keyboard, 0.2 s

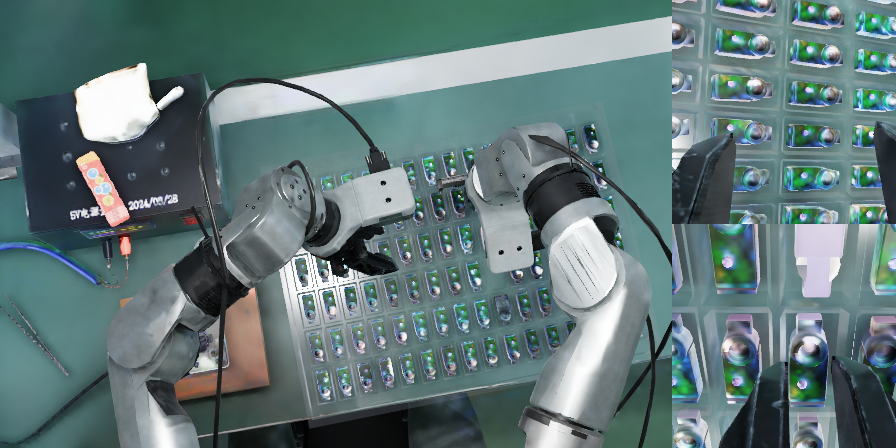R 166 1080 195, 0 100 2, -98 1 -20, 12. L 49 1012 129, 60 79 -14, 22 -34 -92, 41. Camera 1101, 0 99 15, 100 0 0

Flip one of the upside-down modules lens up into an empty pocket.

R> d1 s1 x12 L> x1
